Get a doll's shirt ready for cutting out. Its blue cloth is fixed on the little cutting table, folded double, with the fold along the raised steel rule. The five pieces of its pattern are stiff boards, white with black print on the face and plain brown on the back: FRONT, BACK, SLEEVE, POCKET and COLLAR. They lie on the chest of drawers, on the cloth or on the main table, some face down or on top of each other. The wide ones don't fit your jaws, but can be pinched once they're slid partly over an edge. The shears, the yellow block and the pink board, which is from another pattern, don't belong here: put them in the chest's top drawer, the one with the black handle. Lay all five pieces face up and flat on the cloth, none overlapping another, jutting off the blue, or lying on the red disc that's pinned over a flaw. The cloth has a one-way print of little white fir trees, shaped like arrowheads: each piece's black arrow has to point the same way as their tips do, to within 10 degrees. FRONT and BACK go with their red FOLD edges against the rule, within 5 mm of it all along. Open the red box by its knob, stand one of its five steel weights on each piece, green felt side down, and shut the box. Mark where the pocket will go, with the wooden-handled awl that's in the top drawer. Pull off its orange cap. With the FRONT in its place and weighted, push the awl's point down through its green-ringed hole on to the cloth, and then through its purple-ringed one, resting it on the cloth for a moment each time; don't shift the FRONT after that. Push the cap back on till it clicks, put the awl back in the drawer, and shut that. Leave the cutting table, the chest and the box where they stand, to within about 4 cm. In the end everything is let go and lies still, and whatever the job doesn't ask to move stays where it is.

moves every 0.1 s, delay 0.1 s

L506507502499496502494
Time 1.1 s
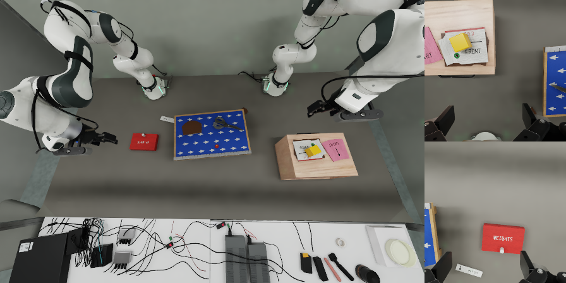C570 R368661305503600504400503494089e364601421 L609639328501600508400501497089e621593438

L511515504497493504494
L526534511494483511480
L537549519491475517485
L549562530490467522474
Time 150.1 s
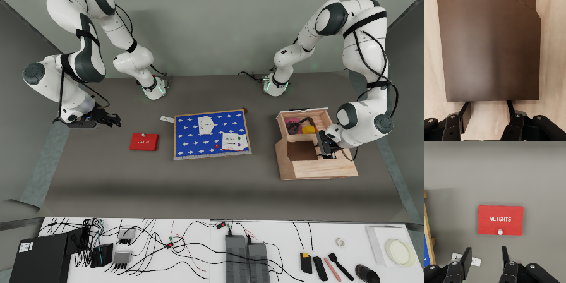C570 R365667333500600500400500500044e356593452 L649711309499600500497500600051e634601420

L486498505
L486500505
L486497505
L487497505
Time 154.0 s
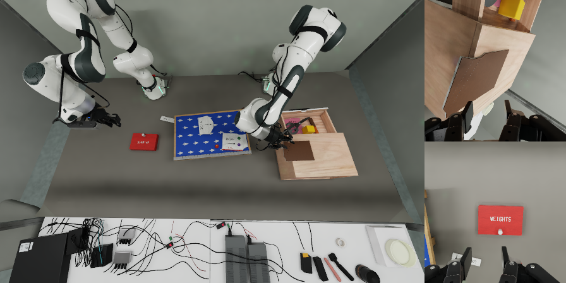C570 R365667333500600500400500500044e356593452 L602694312588540474547418533046e605608412

L481505487524506461500
L484513487521504464500
L486520488518502468500
L491522489512500478500
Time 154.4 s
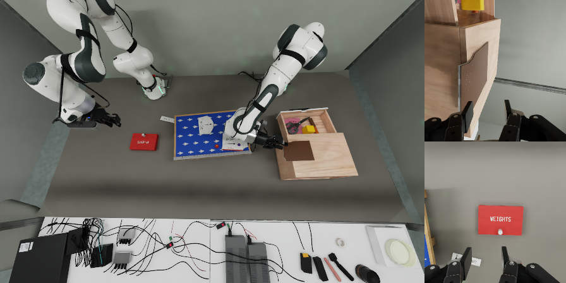C570 R365667333500600500400500500044e356593452 L597699312595513471515401508046e595620403

L495520489506499486500
L498512489502498493500
L499503489500498496500
L499494489499498497500
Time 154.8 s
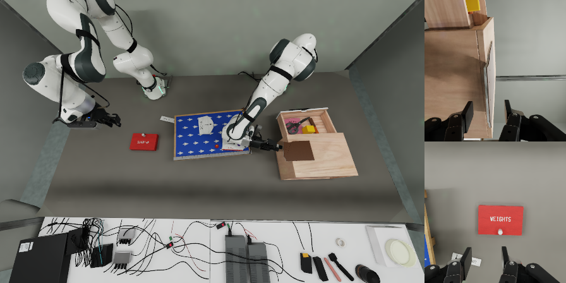C570 R365667333500600500400500500044e356593452 L595709312596503471503400499046e590630397

L498490490499499497500
L498489491499499497500
L498489492499499496500
L498489492499499496500
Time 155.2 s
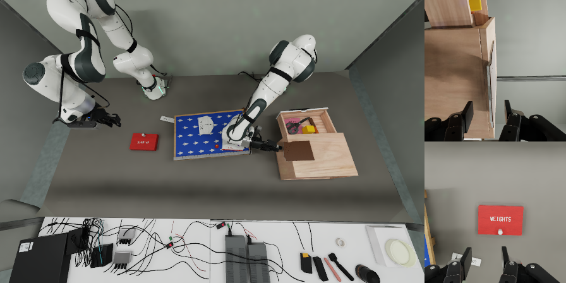C570 R365667333500600500400500500044e356593452 L596710311596503471503400499046e589632397

L498489492499499496500
L498492493499499497500
L498496495
L499499497
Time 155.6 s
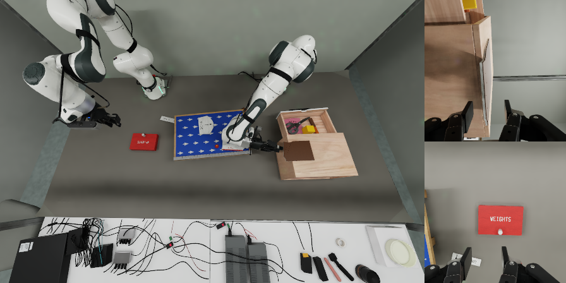C570 R365667333500600500400500500044e356593452 L595707309596501472501400500046e589632396

hold
hold
hold
hold
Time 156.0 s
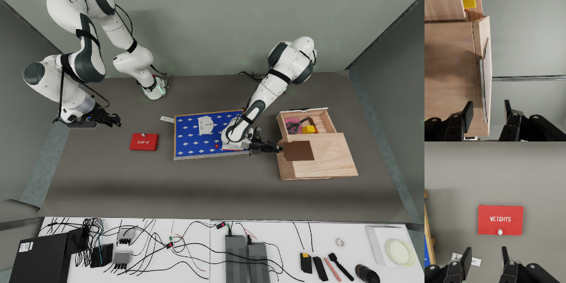C570 R365667333500600500400500500044e356593452 L595708309596500472500400500046e588634396

hold
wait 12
L506501502
L511503502
L517505503
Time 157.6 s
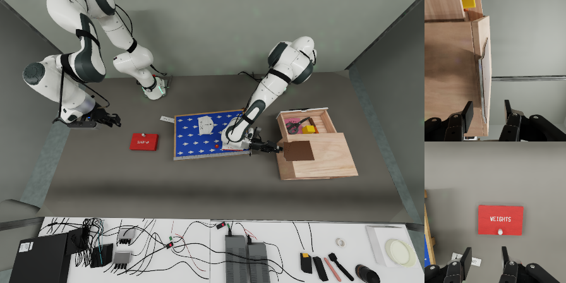C570 R365667333500600500400500500044e356593452 L595707309596500472500400500046e589634396

L523507503
L526507501
L528507498
L525506497
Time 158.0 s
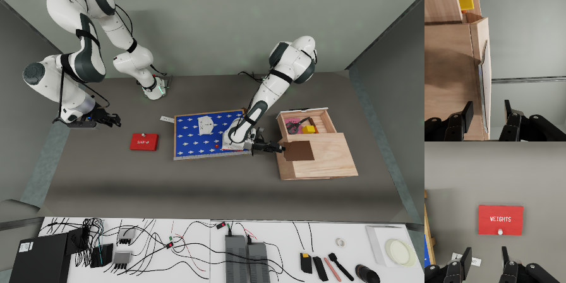C570 R365667333500600500400500500044e356593452 L600708309596499473498400499046e590633396

L521506497498502502500
L514505499498502502500
L508505500498502502500
L504504501498502502460
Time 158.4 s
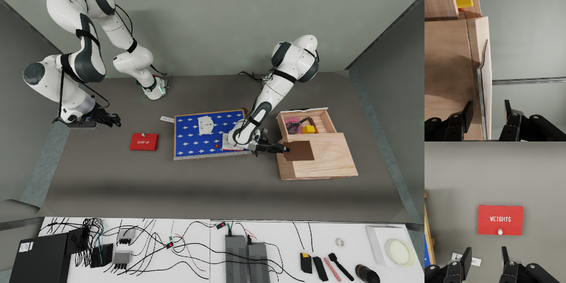C570 R365667333500600500400500500044e356593452 L606709308596499474498400498046e593631395

L503504501498502502460
L503504501498502502460
L503504501498502502474
L503503501498502501491
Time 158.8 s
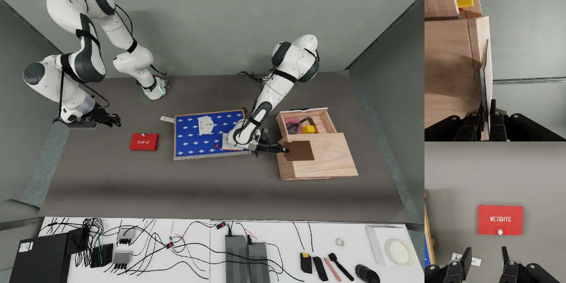C570 R365667333500600500400500500044e356593452 L606709308596499473499400499008e593631395

L503503501499501501495
L502502500499500501495
L501502500500500501495
hold
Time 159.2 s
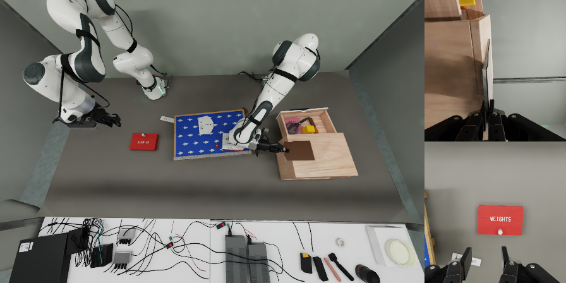C570 R365667333500600500400500500044e356593452 L606709308596499472499400500006e593630396

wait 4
L496492500
L494483500
L483461500499501507495
L473441502498503513495
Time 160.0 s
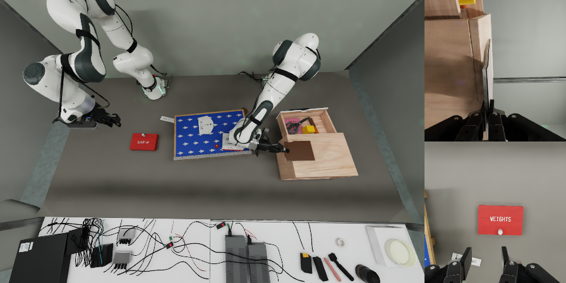C570 R365667333500600500400500500044e356593452 L606708307596500471501400501006e594628397

L464433505498506525495
L461434510499508534495
L456442516499509540495
L453449519499509542495
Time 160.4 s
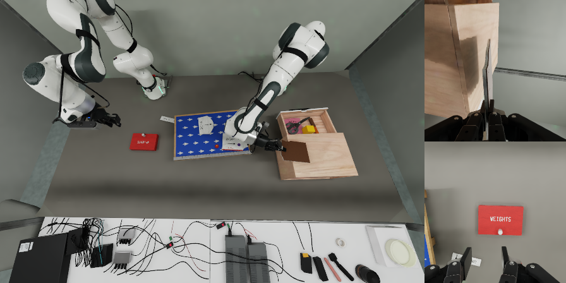C570 R365667333500600500400500500044e356593452 L593693305590523463526404505006e598616406

L442459521500508542495
L431468521501507541495
L421477519502505539495
L415483518503504537495
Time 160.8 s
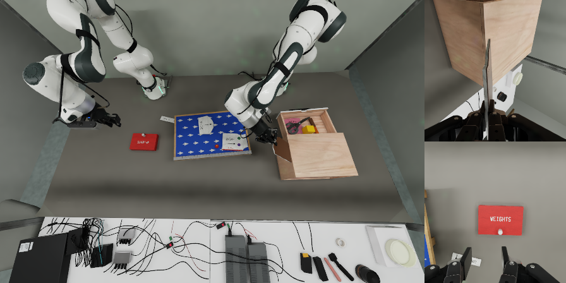C570 R365667333500600500400500500044e356593452 L574679309568557454566425504006e605601423

L411488515503503536495
L407489512503501536495
L405491510504500535495
L404492510504499534495
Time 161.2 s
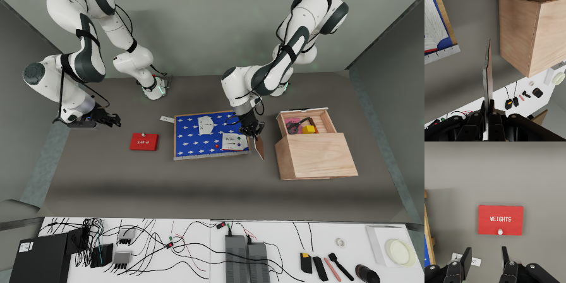C570 R365667333500600500400500500044e356593452 L548675315540577450589454500006e606598429

L403495509505498533495
L400499509505498533495
L397505508506498534495
L395509507507498534495
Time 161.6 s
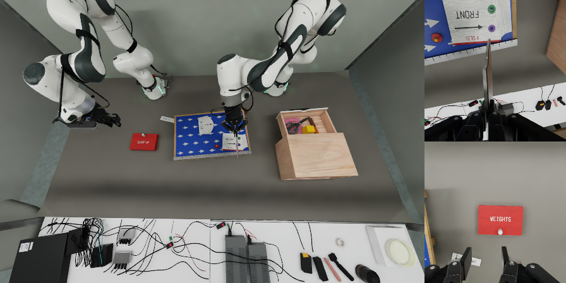C570 R365667333500600500400500500044e356593452 L521672319513585449599484499006e605599428

L395513507508498535495
L395515507509498535495
L397521506510498538495
L399526506511499541495
